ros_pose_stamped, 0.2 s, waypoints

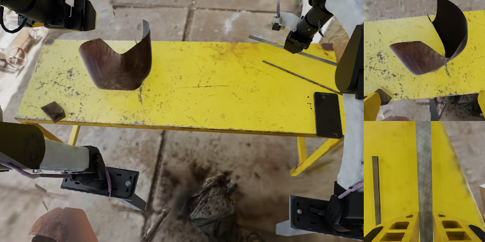R 516 -198 44, 12 24 -96, 94 -34 3, 12. L 276 353 328, 50 0 -87, 1 -100 1, 94. Camera -116 -4 718, 42 15 -89, 17 -98 -8
right_pose: {position: {x: 0.5156, y: -0.1982, z: 0.0443}, orientation: {x: -0.809, y: -0.573, z: -0.116, w: 0.064}}
right_gripper: {position: 0.0118}
left_pose: {position: {x: 0.2758, y: 0.3532, z: 0.3279}, orientation: {x: 0.966, y: 0.005, z: 0.257, w: 0.002}}
left_gripper: {position: 0.0944}

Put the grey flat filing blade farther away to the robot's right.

right_pose: {position: {x: 0.5096, y: -0.1969, z: 0.0161}, orientation: {x: -0.809, y: -0.572, z: -0.105, w: 0.090}}
right_gripper: {position: 0.0000}
